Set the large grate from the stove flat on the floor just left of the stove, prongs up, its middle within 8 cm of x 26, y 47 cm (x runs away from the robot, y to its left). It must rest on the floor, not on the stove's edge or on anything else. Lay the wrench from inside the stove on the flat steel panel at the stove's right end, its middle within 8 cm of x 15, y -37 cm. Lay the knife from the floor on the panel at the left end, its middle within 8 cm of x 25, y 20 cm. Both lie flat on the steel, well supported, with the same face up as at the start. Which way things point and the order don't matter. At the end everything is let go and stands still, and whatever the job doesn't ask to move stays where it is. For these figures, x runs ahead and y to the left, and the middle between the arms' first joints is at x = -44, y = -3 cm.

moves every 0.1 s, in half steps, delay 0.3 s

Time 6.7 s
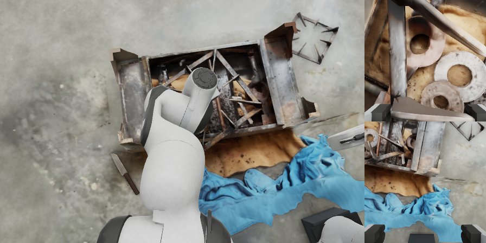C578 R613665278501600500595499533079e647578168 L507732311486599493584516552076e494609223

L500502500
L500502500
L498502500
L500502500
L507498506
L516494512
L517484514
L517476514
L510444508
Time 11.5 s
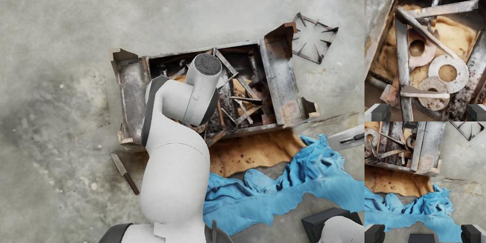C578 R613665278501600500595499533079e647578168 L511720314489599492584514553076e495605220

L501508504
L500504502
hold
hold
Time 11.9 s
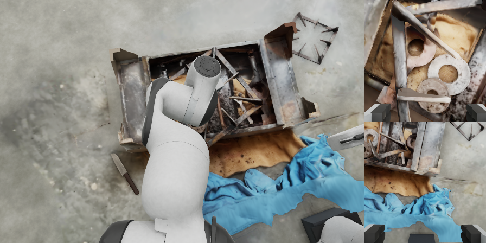C578 R613665278501600500595499533079e647578168 L511723314489599492584514553076e495606221

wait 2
L500506500
L498512498500500502500
L498512498
L498512500501500504500
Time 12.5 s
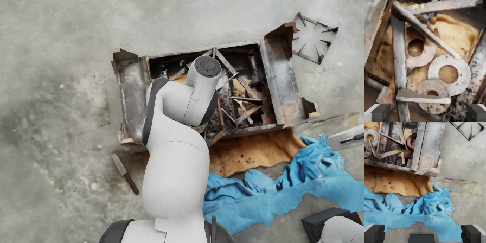C578 R613665278501600500595499533079e647578168 L510723314488599492584514553076e495606221

L498512500
L498512498
L497514497
L494512499
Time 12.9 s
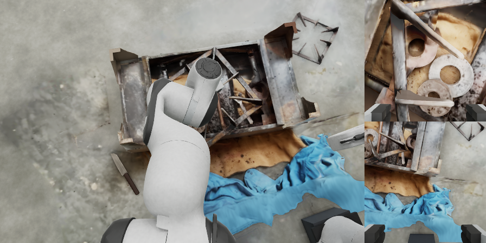C578 R613665278501600500595499533079e647578168 L510725314486599492584516553076e496607222

L497514497
L497514497
L495512497
L494512499
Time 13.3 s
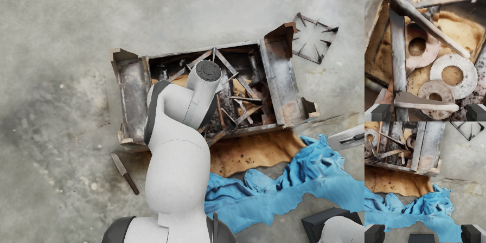C578 R613665278501600500595499533079e647578168 L510727313486599492583516553076e496608222

L494514499
L494514499
L495512497
L495512497
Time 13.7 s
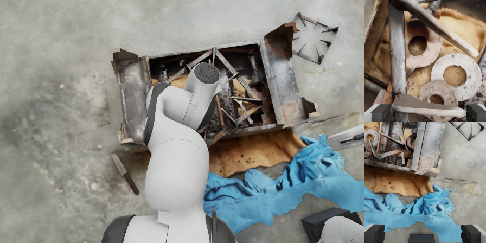C578 R613665278501600500595499533079e647578168 L509730313486599492583516553076e496609223

L496508499502498500460
L498506500500498502460
L498504500500498502460
L498504500500498500460
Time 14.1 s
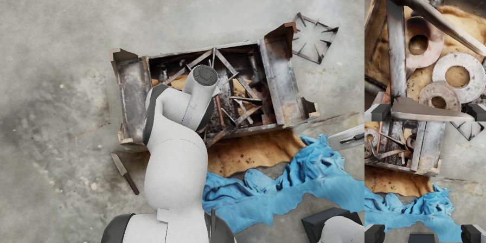C578 R613665278501600500595499533079e647578168 L508732312486599492583516553076e496610223

L498504500500498500460
L498504500
L498504500
L498504500
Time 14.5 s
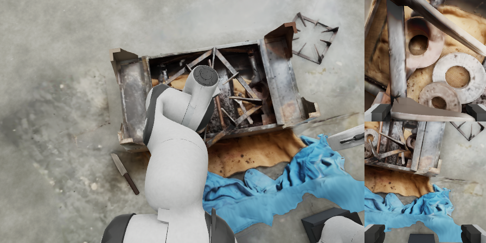C578 R613665278501600500595499533079e647578168 L508732312486599492583516553076e496610223

L498504500
L498504500
L498504500
L498504500
L498504500
L505500505
L514496511
L515486514
L515476514
L508446508
L503416505
L502382502
L504374501
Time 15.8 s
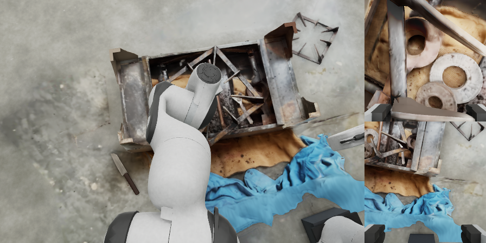C578 R613665278501600500595499533079e647578168 L510732313485599492583517554076e497611224

L476386497500496498490
L449402491500488498490
L427444488500484498490
L429474488501484496490
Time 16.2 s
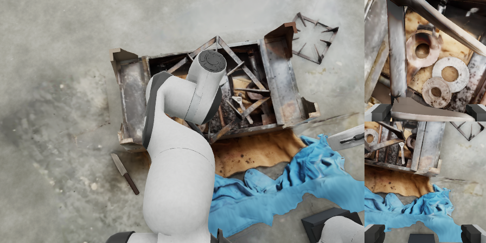C578 R613665278501600500595499533079e647578168 L509711314485598492582517555076e496600217

L439492488503484497490
L462488494502490498490
L458480495502490498490
L452480493502488498490
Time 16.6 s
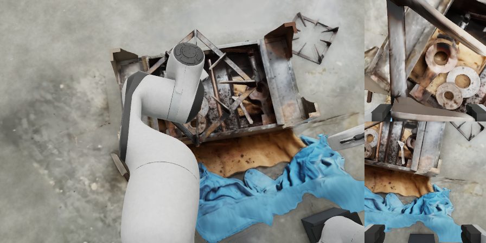C578 R613665278501600500595499533079e647578168 L495703311486598489575517564076e492594211

L430484490502484498490
L448484494502490498490
L460484495503490497490
L460484495502488498490
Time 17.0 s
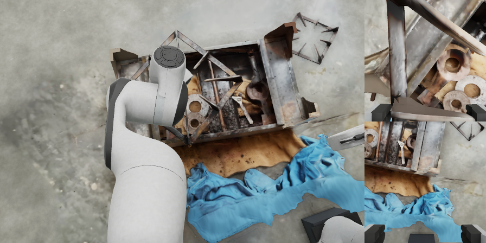C578 R613665278501600500595499533079e647578168 L484703308487598488567517572076e489593210

L430484490502482498490
L446484496502490498490
L458484497502490498490
L460484495502488498490
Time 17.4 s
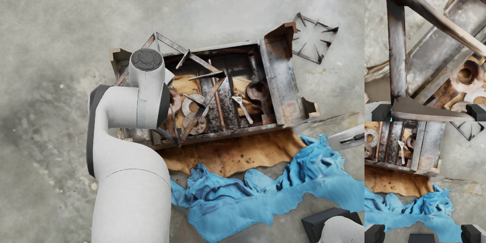C578 R613665278501600500595499533079e647578168 L472703306489599487560517578076e486593209

L432484491502482498490
L446484494502490498490
L455482498502492498490
L459484499502488498490
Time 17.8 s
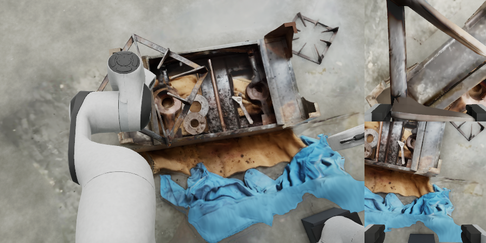C578 R613665278501600500595499533079e647578168 L463703305490599486552517583076e484593208

L432484493502482498490
L444486496502490498490
L457486499502492498490
L457486501502488498490
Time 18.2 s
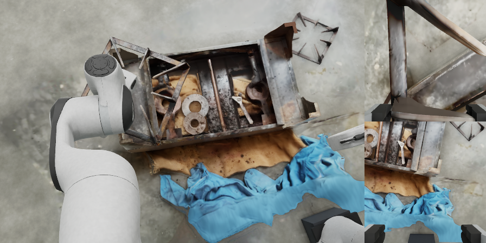C578 R613665278501600500595499533079e647578168 L449702302492599485542517589076e480593208

L430484494502482498490
L444486496502488498490
L457486499502490498490
L459486501502488498490
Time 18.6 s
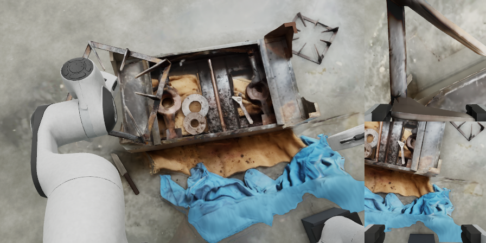C578 R613665278501600500595499533079e647578168 L438702299493599485532517593076e476594208

L429484496502484498490
L441484497502490498490
L455484500502492498490
L459484501502488498490
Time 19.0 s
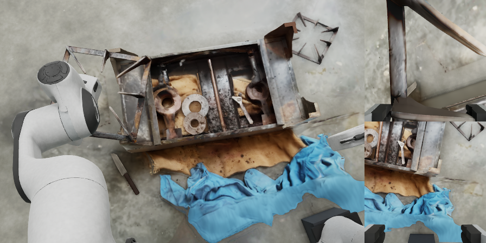C578 R613665278501600500595499533079e647578168 L426702297495599484522516596076e473596209

L430484494502482498490
L442486495502488498490
L453488500502490498490
L456488502502488498490
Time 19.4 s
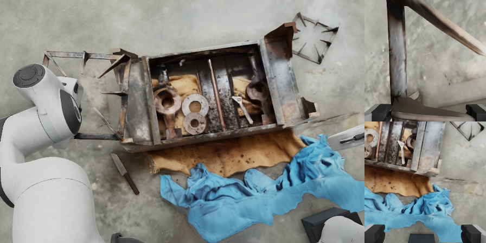C578 R613665278501600500595499533079e647578168 L415702295497599484512516598076e469598209

L431488497502484498490
L444488496502490498490
L469512501502494498490
L484536509502496498490
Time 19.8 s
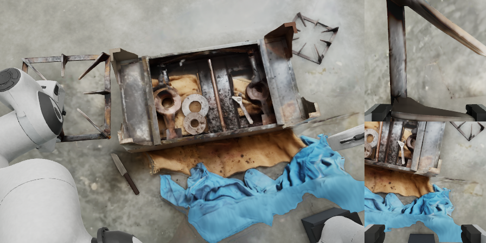C578 R613665278501600500595499533079e647578168 L403703293499599484501516599076e464602210

L468552505502492500490
L471554502
L490548508
L507552514
